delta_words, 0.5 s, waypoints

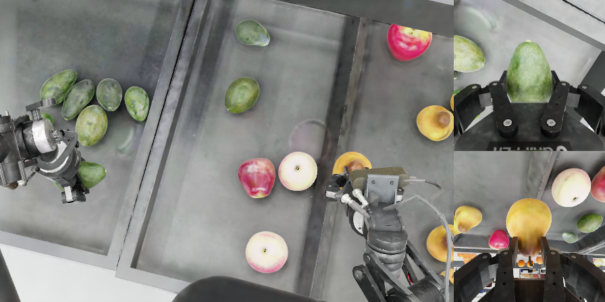R 240 1110 288, 3 76 65, -100 0 6, 34. L -288 1188 302, 9 100 2, 19 0 -98, 58. Camera 1297, 0 96 29, 100 0 0

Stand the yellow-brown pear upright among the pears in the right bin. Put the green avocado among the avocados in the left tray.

R right 60 down 20 away 33 cw 7 close 5 L left 19 down 42 away 1 ccw 3 close 5
